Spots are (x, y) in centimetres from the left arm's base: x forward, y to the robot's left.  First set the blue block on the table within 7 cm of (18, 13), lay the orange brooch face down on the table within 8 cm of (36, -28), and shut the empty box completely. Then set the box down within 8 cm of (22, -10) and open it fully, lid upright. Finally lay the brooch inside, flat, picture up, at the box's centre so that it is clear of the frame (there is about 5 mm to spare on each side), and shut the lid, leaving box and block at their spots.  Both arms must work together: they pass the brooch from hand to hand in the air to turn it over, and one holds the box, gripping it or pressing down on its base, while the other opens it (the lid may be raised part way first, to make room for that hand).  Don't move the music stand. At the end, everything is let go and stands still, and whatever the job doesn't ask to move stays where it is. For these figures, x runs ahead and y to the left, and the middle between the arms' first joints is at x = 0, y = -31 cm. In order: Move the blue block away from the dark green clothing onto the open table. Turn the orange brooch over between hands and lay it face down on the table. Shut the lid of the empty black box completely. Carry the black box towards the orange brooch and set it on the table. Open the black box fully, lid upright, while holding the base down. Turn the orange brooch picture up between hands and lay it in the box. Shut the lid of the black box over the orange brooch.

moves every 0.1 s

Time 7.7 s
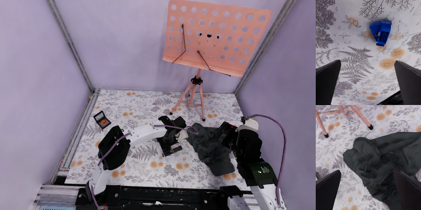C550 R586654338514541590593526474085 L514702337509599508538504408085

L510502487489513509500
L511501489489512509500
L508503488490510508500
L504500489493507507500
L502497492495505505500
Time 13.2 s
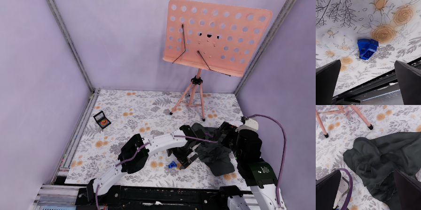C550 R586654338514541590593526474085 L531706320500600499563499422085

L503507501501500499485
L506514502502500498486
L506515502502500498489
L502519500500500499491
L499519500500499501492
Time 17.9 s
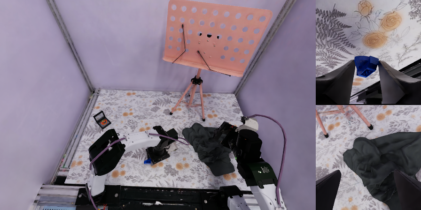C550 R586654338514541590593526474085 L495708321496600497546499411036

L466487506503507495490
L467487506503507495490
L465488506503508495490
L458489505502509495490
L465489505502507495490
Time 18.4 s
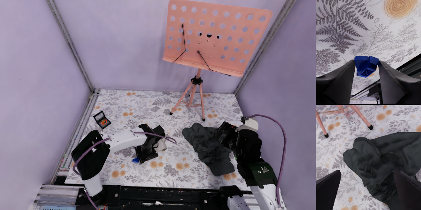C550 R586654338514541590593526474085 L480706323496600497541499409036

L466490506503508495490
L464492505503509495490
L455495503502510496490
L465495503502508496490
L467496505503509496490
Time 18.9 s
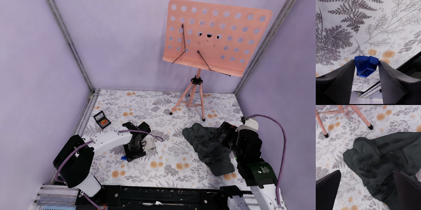C550 R586654338514541590593526474085 L466704325497600498535499406036

L466500504503511496490
L456503502502511497490
L465501503503509497490
L468500506504510496490
L467502506504511496490
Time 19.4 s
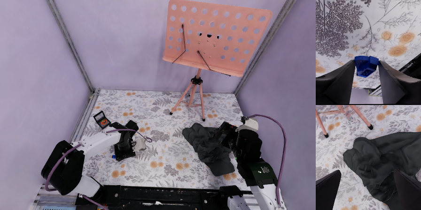C550 R586654338514541590593526474085 L453704326497600497529498404036

L458504504503511497490
L466503503503509497490
L468502505504511497490
L466503506504512497490
L458505505504511497490
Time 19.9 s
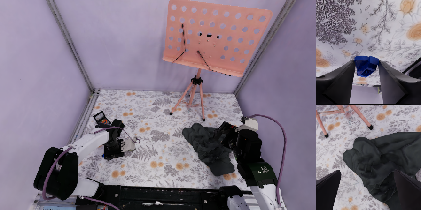C550 R586654338514541590593526474085 L437706328498600497522497402036

L467504504504509498490
L468503504505511498490
L466503505505511498490
L458504505505510498490
L466504505504508498490
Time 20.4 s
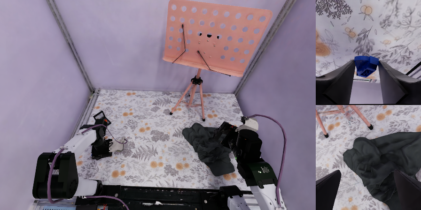C550 R586654338514541590593526474085 L421707329498600498518498402036

L469506505505509499490
L471507505504508499490
L469509503504506500490
L472509502503504500490
L481512502503504500490
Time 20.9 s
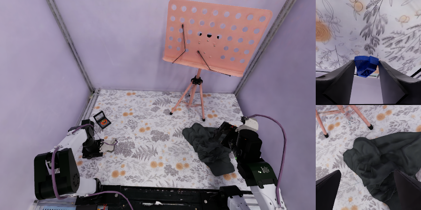C550 R586654338514541590593526474085 L410708331498600500514501401036

L486514501502502499490
L490515500
L492514499502500499490
L495511499
L498510497502499499490
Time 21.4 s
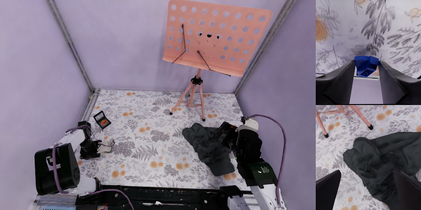C550 R586654338514541590593526474085 L406712331498600500514501401036

L500510495501498498490
L502511492499497498490
L502510491499496498490
L502508493500497498490
L502506494501497499490
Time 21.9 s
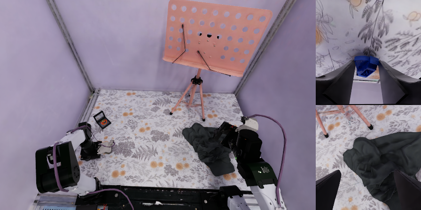C550 R586654338514541590593526474085 L406714330499600498515499401036

L501504496501498499490
L501504496
L501504496
L501504496
L501503496
hold
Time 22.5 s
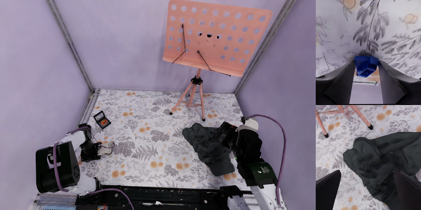C550 R586654338514541590593526474085 L406715328499600497516498401036

hold
L501499502
L501499501
L501499501
L501499501
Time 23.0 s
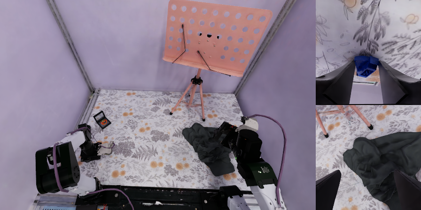C550 R586654338514541590593526474085 L406716328499600498517499401036

L501499501
L501499501
hold
hold
L500499501500500500523
L500499501500500500523
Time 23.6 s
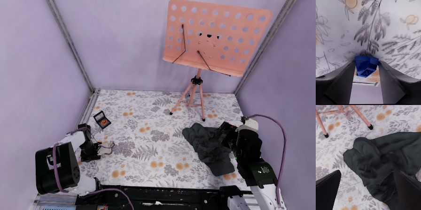C550 R586654338514541590593526474085 L406715329500600499517499401046

L500499501500500500522
hold
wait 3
L501493497498500500500
L502486493496500499500
L502476504496502500500
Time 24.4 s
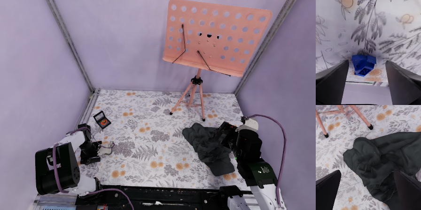C550 R586654338514541590593526474085 L407714328500600497517497402058

L501467517497505502500
L502469531498509503500
L504477537497511503500
L505487535495512503500
L504492535494513503500
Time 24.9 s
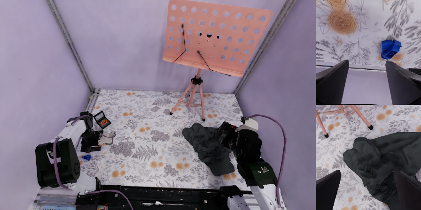C550 R586654338514541590593526474085 L408704342499600500508500400058

L504490537494514504500
L504489539495514504500
L504490540495515504500
L505491539495515504500
L504492536494515504500
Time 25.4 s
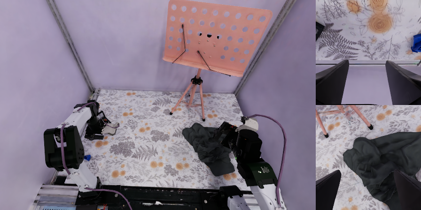C550 R586654338514541590593526474085 L411699359497600500494500400058

L505491538495515504500
L505492538494514504500
L506492537494514504500
L506494534495513504500
L505496528495512503500
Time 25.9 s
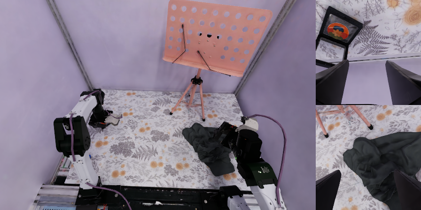C550 R586654338514541590593526474085 L414694376495600501481500402058

L504498521495510503500
L503499518495508503500
L503502514495507503500
L503503507495506503500
L502504506496505503500
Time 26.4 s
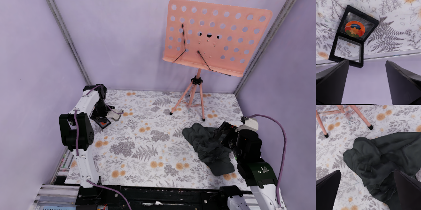C550 R586654338514541590593526474085 L416692383495600501475500403058

L502504505497504502500
L502504509498504502500
L502504510499503502500
L503505510499503502500
L504505510499503502500
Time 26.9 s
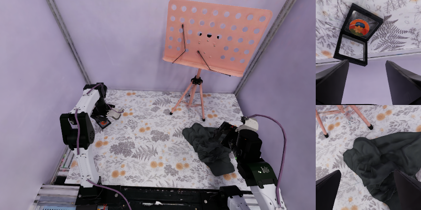C550 R586654338514541590593526474085 L416691385495600502475501403058

L504505508499503502500
L503506506498502502500
L502506503498502502500
L502506503498502502500
L502506502497502502500
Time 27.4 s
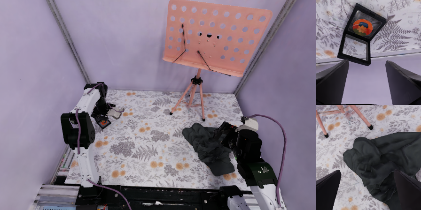C550 R586654338514541590593526474085 L416691386495600503474501403058

L502506502497502502500
L501506502498502502500
L500504500
hold
L498500499
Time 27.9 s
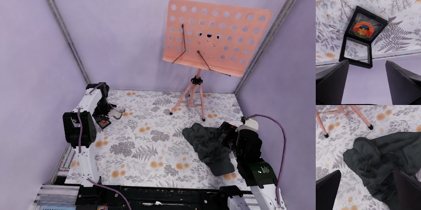C550 R586654338514541590593526474085 L417693387493600501473499404058

hold
hold
hold
hold
L495505505502500504500
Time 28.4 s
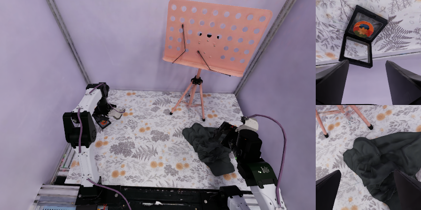C550 R586654338514541590593526474085 L417693387492600501472499404058

L489509512504501508500
L490521515505501509500
L493529516505502508500
L497530514504502506500
L500528512503502503500
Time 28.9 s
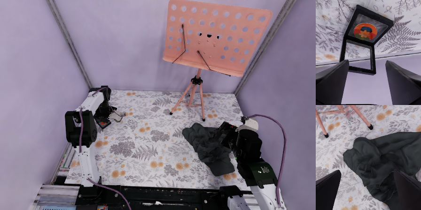C550 R586654338514541590593526474085 L415699389486599504471499404058

L501523511503501501500
L501520508
L502519506502500499500
L502518504
L503517502500500498500
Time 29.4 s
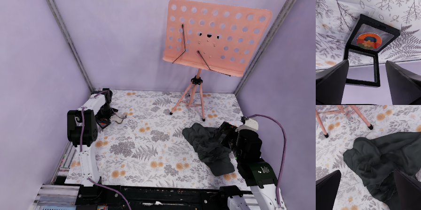C550 R586654338514541590593526474085 L415705390485599505470500405058

L502516501
L502515499498500498500
L502515497
L502513498
L502510499
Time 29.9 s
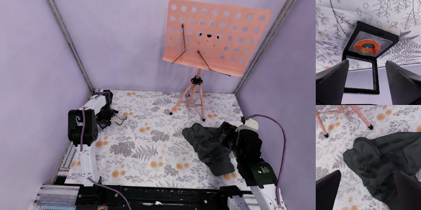C550 R586654338514541590593526474085 L415708390485599503470499405058

L502508500
L502507501
L502507501
L502507501
L502507500
L502506500
L501503500
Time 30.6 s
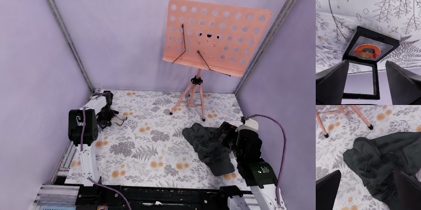C550 R586654338514541590593526474085 L416710390486599503470499405058

hold
hold
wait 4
L499502500
L500505499
L500508499
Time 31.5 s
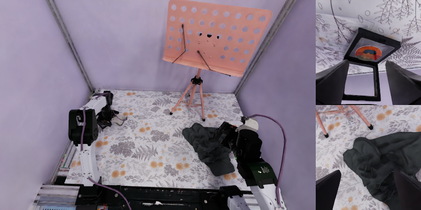C550 R586654338514541590593526474085 L416710390487599504470499405058

L500511498
L500511499
L500509500
L500509500500499499500
L500510499
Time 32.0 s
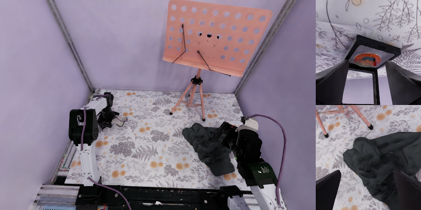C550 R586654338514541590593526474085 L416713389487599504470499405058

L500508499
L501507498
L500505498
L501505498
L500505498
L501505498
L501505498
L501505498
L500505498
L500504498
L500504498
L501505497
L501505498
L501504498
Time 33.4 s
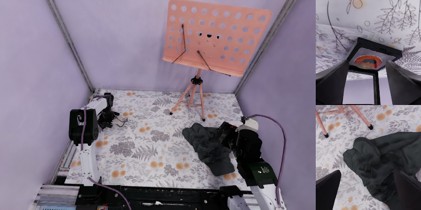C550 R586654338514541590593526474085 L416714390487599504470500405058

L500505497499500500460
L500504497498500500460
L501505497498500500460
L501504496498500499460
L501504496498500499460
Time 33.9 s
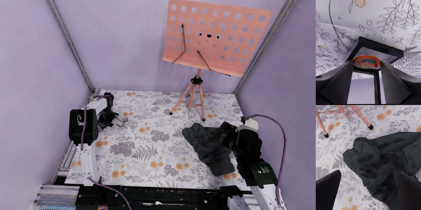C550 R586654338514541590593526474085 L416714390487599505470501405042

L501504496498500499460
R487501500499494505500 L506501493496499497490
R474502500498487510500 L511498489495499494490
R462504501497481515500 L522489486495499488490
R456505502496478519500 L531481482495498483490
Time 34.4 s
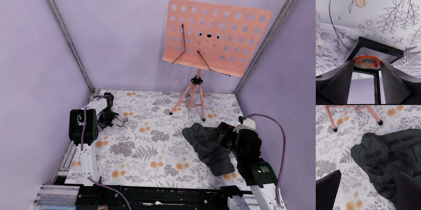C550 R580655338502543590593532483085 L416714390488599505470501404042

R455505502495478519500 L544476478495497476490
R458503503496479519500 L554470476496498472490
R464500503497482516500 L553468479498498473490
R466499503498483516500 L554463481500499474490
R466500502497483516500 L553459483502499475490
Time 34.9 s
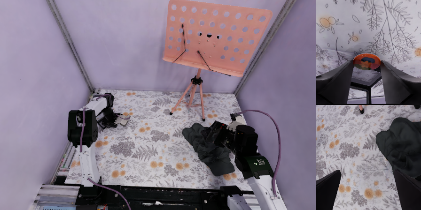C550 R568657340475546585588548500085 L430712382514599497474500404042

R470500502498485514500 L546458487504499479490
R469503502497484515500 L546455490506499479490
R469504502497484515500 L547453491507499478490
R473504501497485514500 L541456493506499480490
R471502501497485514500 L543455492506499479490
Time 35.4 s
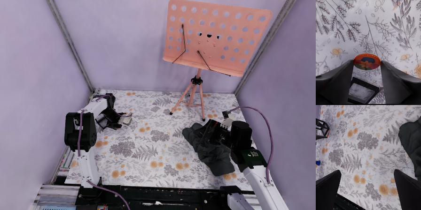C550 R558660341454546576578561511085 L444706376537593496476505403042

R470502501497484515500 L545454492507499478490
R473500500498485514500 L541457491506500480490
R472502500497484515500 L544454492507500479490
R470501499497483515500 L546452495508499477490
R472500499498484514500 L541456495508499479490
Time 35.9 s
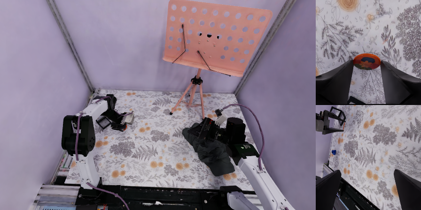C550 R550662344437541566566573518085 L457700370556582495479508403042

R471501498497483514500 L544455495508499478490
R469501497497482515500 L546453496509499476490
R472500496498483514500 L541455497509500479490
R470502496497482514500 L544453496509500477490
R470501495497481515500 L546450496509500476490
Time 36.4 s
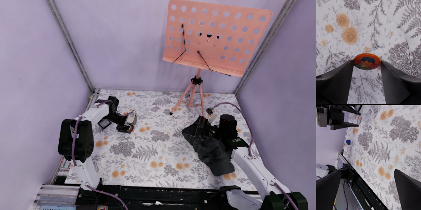C550 R541665346422534553552582524085 L469694365573569495483511402042

R473499495498483514500 L541454496508500478490
R472500495497482514500 L543451495508500476490
R472499494498482515500 L545449496509500475490
R475498494498483513500 L539453497509500477490
R474499494497482514500 L542449496509501476490
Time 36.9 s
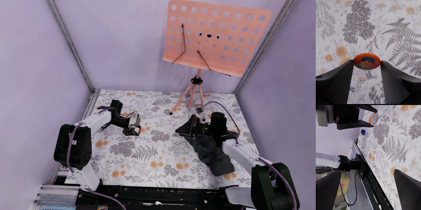C550 R532668347410524537535590526085 L482689358586551495487512402042

R474498493497481515500 L544446497510501475490
R476496493498483513500 L539449498510501478490
R475497494498482513500 L542446495511501477490
R476493495499482513500 L541444497512501477490
R478491496500483513500 L537447496511501478490
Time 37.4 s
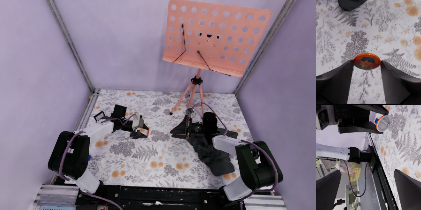C550 R523672347403513519517595524085 L494684352594533496492513401042

R479494498499484512500 L535448498512501480490
R481494497500486511500 L531451501513499481490
R482494498501487510500 L527454501513498484490
R486494497501489508500 L523456502513498486490
R490495499501493505500 L517458505513499489490
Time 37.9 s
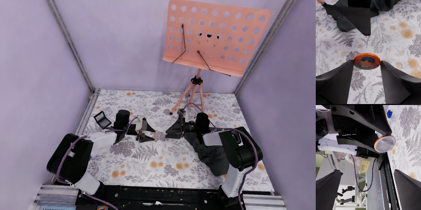C550 R516675348400503507505598521085 L502682348598521496494512401042

R493495501502496503500 L511462507513499492490
R494497502502498502500 L508469505512499494490
R494501503 L507474503511499496490
R494504504500499501500 L507478501511500496490
R493505505 L507478501511500497490
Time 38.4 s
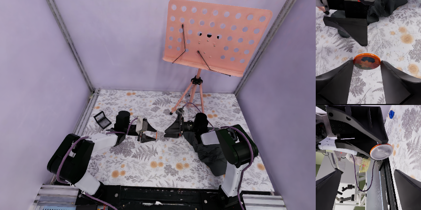C550 R515675349400501505502597523085 L505680347599517496494515401042

R494502504 L506477504511499497490
R495499503 L506476505510499497490
R497498502 L505475507510499496490
R497498502 L505475508510498496490
R497498501 L504475508510498497490
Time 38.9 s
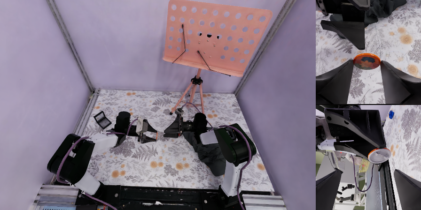C550 R514676350400500505501597523085 L505680346599516496493515401042

R498499501 L504477507510499497490
R498499501 L504478507509499497490
L503479506508499497490
L503484506506499498490
L502490505504499499490
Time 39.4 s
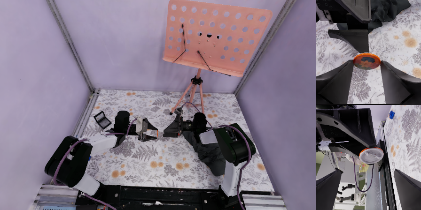C550 R513676350400500504501597523085 L506675347599514498495523403042

L501495504
L500498502
hold
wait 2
L500497498500503495490
L501493496500505490490
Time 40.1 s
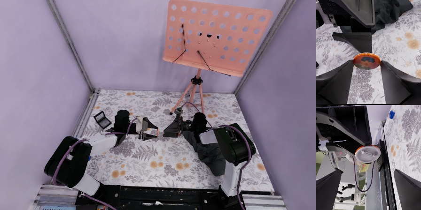C550 R513676350400500504501597523085 L507673348599511498495525403042

L500497497499505490490
L499509495497505492490
L496520495494503495490
L494520496494501496490
L493518497495500498490
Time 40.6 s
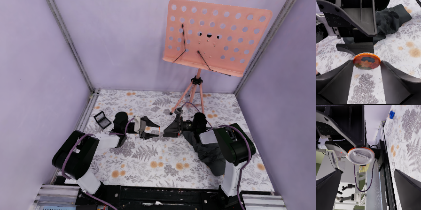C550 R513676350400500504501597523085 L508671348600501495495527404042

L493515497495500499490
L494514496495500500490
L494516496494500501490
L494519496494500502490
L494521496493500502490
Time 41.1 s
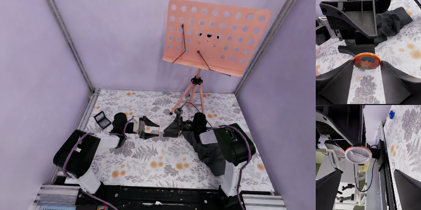C550 R513676350400500504501597523085 L508671348600499495495528404042

L495519496493500502490
L497513498495500501490
L499504499
hold
L500498500
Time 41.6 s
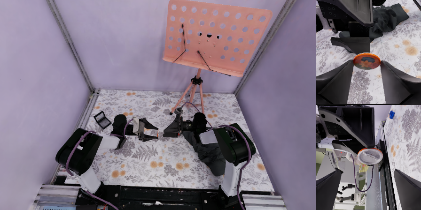C550 R513676350400500504501597523085 L506675347600501495495523403042

hold
hold
hold
R496500504500503500500
R493501509499506500500
R487502510499506500492
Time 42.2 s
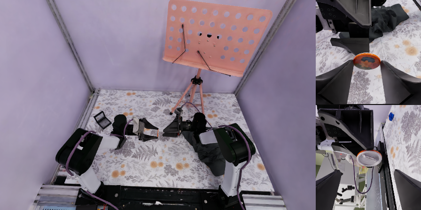C550 R512676351400500506502597523084 L506675347600500495495523403042

R484503509500505500492
R487503507500503500494
R488502504
R490500503
R490500502
